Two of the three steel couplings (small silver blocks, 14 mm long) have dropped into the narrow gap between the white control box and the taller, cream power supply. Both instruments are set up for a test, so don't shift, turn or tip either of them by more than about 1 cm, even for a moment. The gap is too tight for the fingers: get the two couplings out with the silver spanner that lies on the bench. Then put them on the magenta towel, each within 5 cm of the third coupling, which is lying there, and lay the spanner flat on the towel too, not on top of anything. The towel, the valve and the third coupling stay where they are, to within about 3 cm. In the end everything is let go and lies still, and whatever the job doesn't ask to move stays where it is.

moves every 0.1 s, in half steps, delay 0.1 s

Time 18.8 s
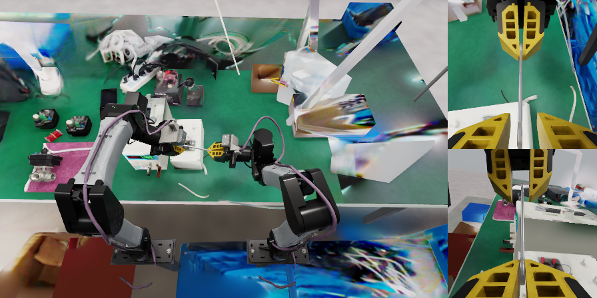C560 R490676348401505509508479598003 L472668348574567507492520402021

L497502503
L497502503
hold
hold
hold
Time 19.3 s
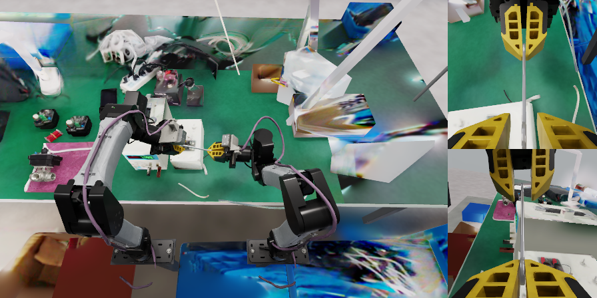C560 R490676348401505509508479598003 L472668348574567509492521403021

L498502499499500502478
L498500499500500500478
L500500500500500500493
hold
hold
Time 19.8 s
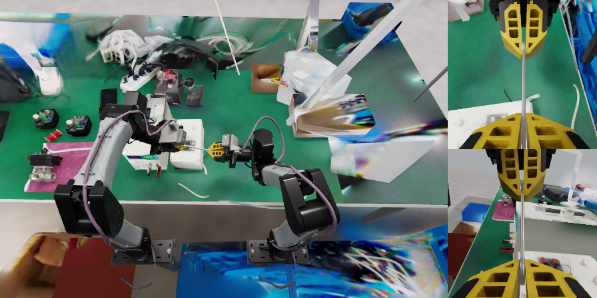C560 R490676348401505509508479597003 L472668348574567509492521403003

hold
R500500500500502500522
R500500500500502500522
R500500500500500500517
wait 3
R508504501
R517508500 L498500499
R540514499497500501500 L491498501501498509498
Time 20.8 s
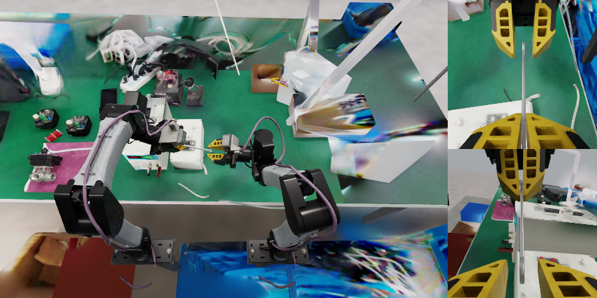C560 R491676349401505511510479597024 L472668348574567509492521403003

R556522497497500501500 L484498503501496515498
R575522499500506500500 L470496513503490533498
R582518501500512500500 L458492523507484547498
R583506504502520501500 L449492537509478558498
R580498507502526501500 L444500544509472565498
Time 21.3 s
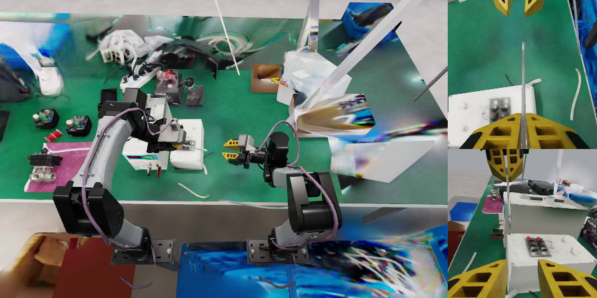C560 R505679351402505521519481596024 L468668350562577513492523403003

R578492513503530499500 L438508550509468571498
R578490519503534499500 L433514557508464573498
R573492521500536500500 L431518563508462575498
R569500520496534501500 L427522568509460577498
R551504518493526502500 L431522565508462575498
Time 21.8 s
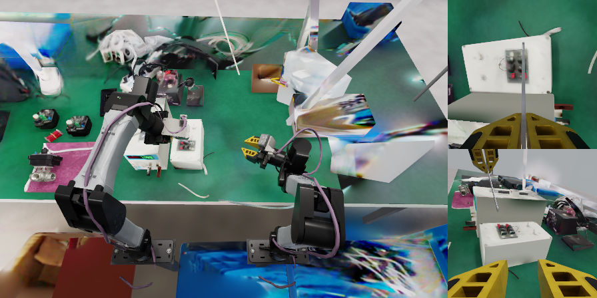C560 R522676355410504543541477588024 L459669358523594526495528404003

R537502515496520501500 L433516563508464573498
R517506506493512502500 L446516557504468567498
R508508503493506502500 L456518552498472561498
R504510501493504502500 L468520544494476553498
R502510501493502502500 L475522536490480547498
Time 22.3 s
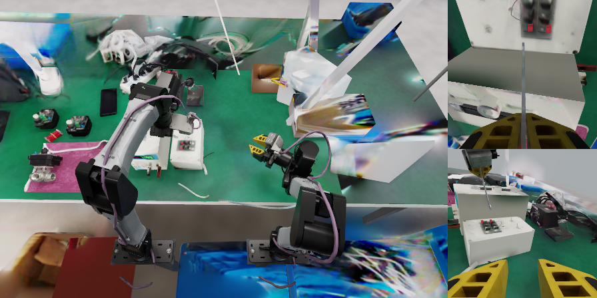C560 R527675357415504552550477584024 L452673369479594526498526404003

R502510501493502502500 L479516524490482539498
R502510501493500502500 L483510517493486532498
R500508500 L485506507496490522498
R500508500 L486502504499492515498
R500506500 L490502505500494511498
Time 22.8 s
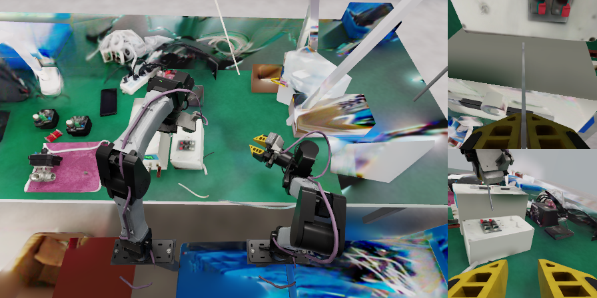C560 R528675357415504552550478584024 L450675372464591521500522403003

L494502506501496509498
L495502509500496506498
L495504507500496506498
L497504508500496506498
L498506506
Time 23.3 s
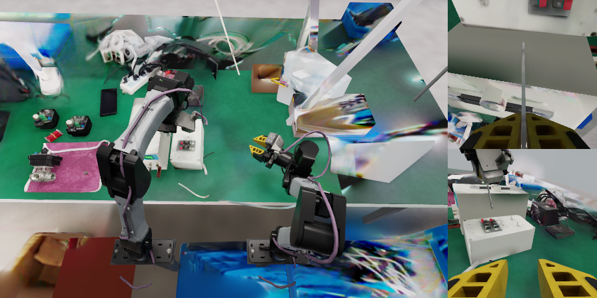C560 R528676357415505552550479584024 L449675372461590520501523403003

L499502504
hold
hold
hold
hold
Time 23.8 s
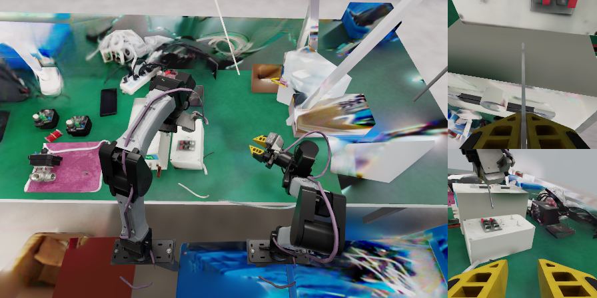C560 R528676357415505552550480584024 L449676372460589520501522403003

hold
L501506498
L499510497
L498526495
L493540491499498502498
L494550492
L497548497504498501498
L499548502507500498498
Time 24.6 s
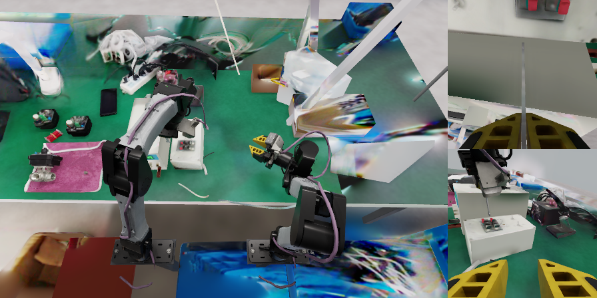C560 R528676357415505552550480584024 L448685371458589515501517402003

L502552505510500497498
L504552506510500497498
L506550508510500497498
L506538508510500495498
L506532506510500497498
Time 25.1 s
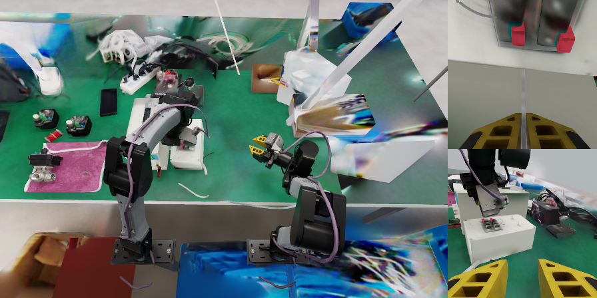C560 R528676357415505552550480584024 L449696371457589515501517402003

L504520499508500496498
L503512492505500498498
L503504480
L502498469
L501496454
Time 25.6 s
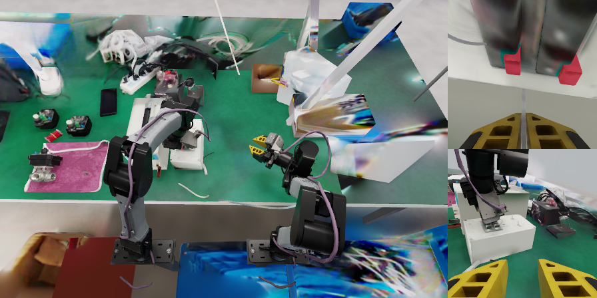C560 R528676357415505552550480584024 L449701370457589518502520402003

L500496441
L500496428
L500496422
L501496420
L501496420
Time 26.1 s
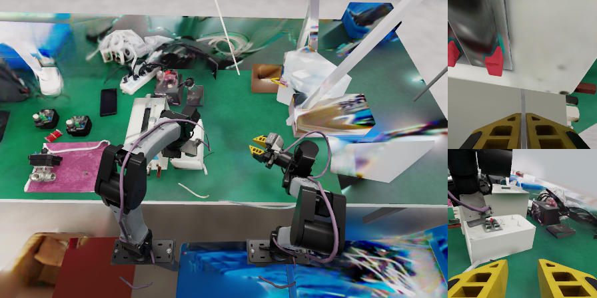C560 R528676357415505552550480584024 L449701359457588518501521402003

L499496423501502496498
L499498425501506496498
L497498437501520496498
L496496450502530494498
L496498465502542494498
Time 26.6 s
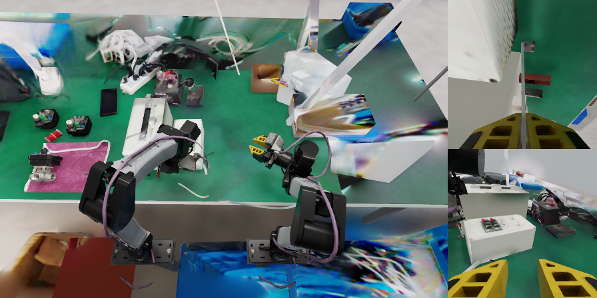C560 R528676357415505552550480584024 L449700346458588521494520402003

L497498473502550494498
L497500473499550496498
L495502473499548496498
L491504465499534496498
L488506456499524496498
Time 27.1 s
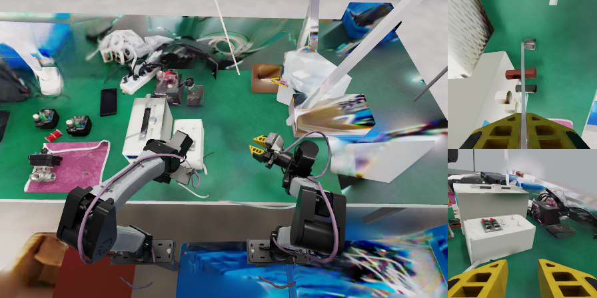C560 R528676357415505552550480584024 L447699339466589531470521407003

L484506448499514497498
L482506443499508497498
L481508440497506497498
L480508436497504497498
L483510445494504498498
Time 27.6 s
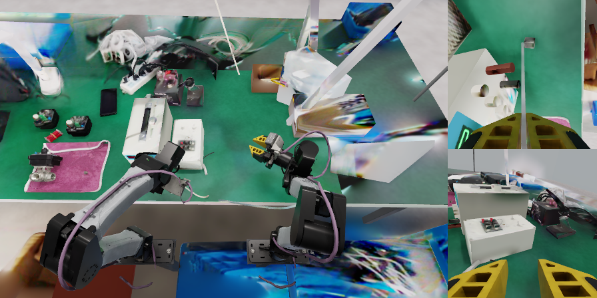C560 R528676357415505552550480584024 L443699332467588534467522408003

L489510454494504498498
L493496472494504498498
L500482483494502498498
L503466492
L506452500
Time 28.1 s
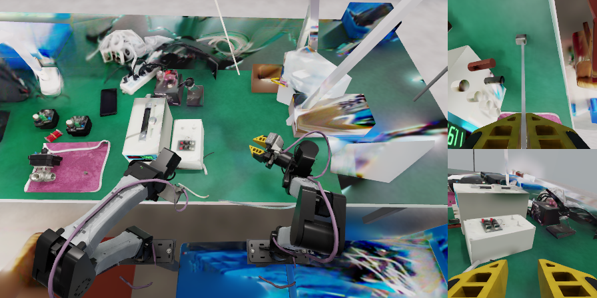C560 R528676357415505552550480584024 L441697326467589532465520408003

L506466500
L504488495
L501504490
L501504492
L504502495
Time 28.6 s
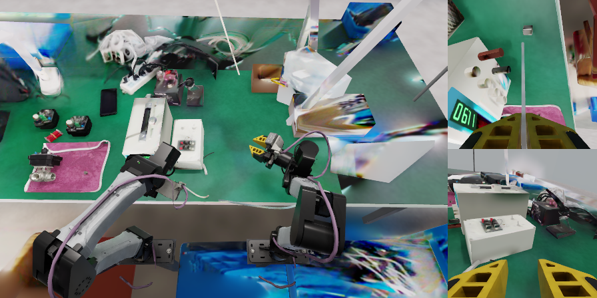C560 R528676357415505552550480584024 L441692327467589532466520408003

L504502495
L503502497
L503500497
hold
hold
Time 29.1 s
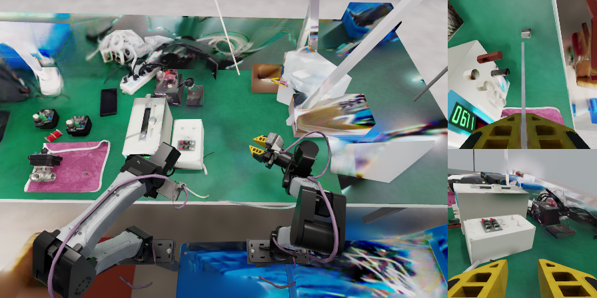C560 R528676357415505552550480584024 L442692326468589532466520408003

hold
hold
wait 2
L503506510500496500498
L507508522500492500498
L519514547500478500498
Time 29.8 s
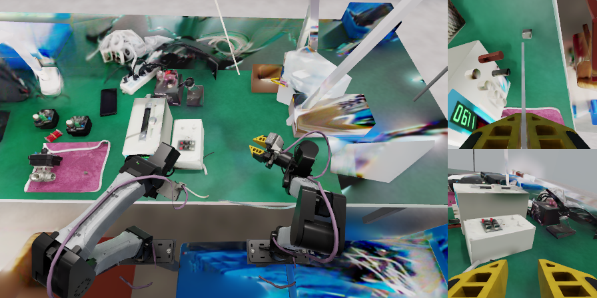C560 R528676357415505552550480584024 L442692326468590531466520408003

L532514573503466499498
L536506589507454498498
L534500590511448498498
L522496588513452498498
L512496587511456500498
